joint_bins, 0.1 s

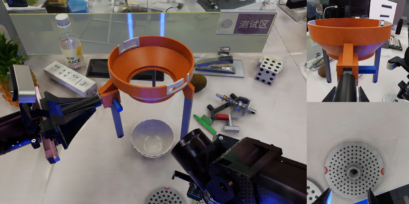R joints 38 90 59 -48 18 60, 273 -156 71, 31 -13 -94, -39 -92 0, 37. L joints -11 85 42 45 52 -2, 362 88 253, 45 -89 1, -89 -45 4, 20. Camera 71 -26 604, 65 -1 -76, -1 -100 0

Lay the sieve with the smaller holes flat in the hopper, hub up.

128 128 128 128 128 128 111 127 129 127 130 127 130 0
